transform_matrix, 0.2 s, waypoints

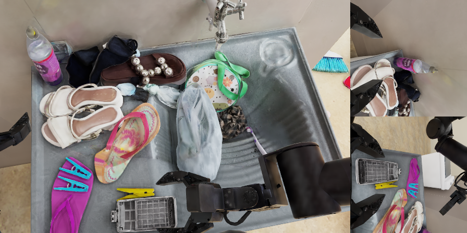R 204 18 77, 12 80 -59, 99 -15 1, 94. L 481 336 135, 79 -21 -57, -26 -97 -1, 103. Camera 155 -17 769, 36 -6 -93, -18 -98 0
right matrix: 0.081 0.989 0.124 0.204 0.586 -0.148 0.796 0.018 0.806 0.008 -0.592 0.077; gripper: 0.094
left matrix: 0.554 -0.259 0.791 0.481 -0.154 -0.966 -0.209 0.336 0.818 -0.006 -0.575 0.135; gripper: 0.103

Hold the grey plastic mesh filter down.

right matrix: 0.079 0.991 0.109 0.192 0.578 -0.135 0.805 -0.003 0.812 -0.001 -0.584 0.066
